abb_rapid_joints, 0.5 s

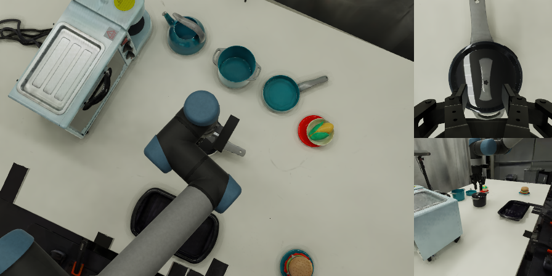R joints -198 -64 91 -118 -90 77, 646 -70 140, 0 0 -100, -100 8 0, 42. Camera 457 -171 1332, 15 7 -99, 42 -91 0
MoveAbsJ [-198.1,-63.9,91.3,-117.5,-90.0,76.6], vmax, fine, tool0;
g_MoveTo 41.8;

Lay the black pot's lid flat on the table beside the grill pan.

MoveAbsJ [-198.3,-62.3,93.2,-121.0,-90.0,75.8], vmax, fine, tool0;
